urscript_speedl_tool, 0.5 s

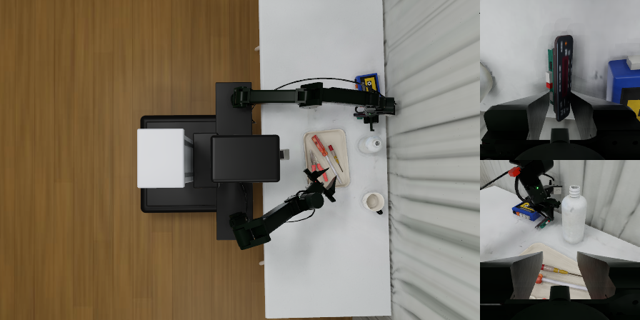R 380 1836 -11, 67 40 63, 67 4 -74, 43. L 585 1988 241, 26 95 -14, 3 14 99, 26. Camera 2009, 1 100 2, 100 -1 0

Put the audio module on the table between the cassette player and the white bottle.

speedl(in_tool([0.000, 0.000, 0.000, 0.00, 0.00, 0.00]), a=5) # right
rq_move(120) # right
speedl(in_tool([-0.001, 0.001, 0.000, 0.00, 0.00, 0.00]), a=5) # left
rq_move(212) # left
